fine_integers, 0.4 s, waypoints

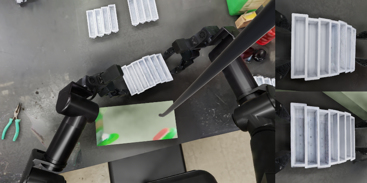R 495 -146 23, -15 55 -82, 96 26 -1, 61. L 440 62 22, 15 -55 -82, -96 -28 1, 61. Camera 217 33 993, 18 -3 -98, -14 -99 0
49471,-14628,2322,-15915,-20781,-4872,6106,43970,6183,2247,21517,-16166,6678,6096

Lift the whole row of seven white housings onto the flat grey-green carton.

49509,-14238,3047,-15809,-20788,-4951,5973,44017,5972,2957,21433,-16192,6783,6049
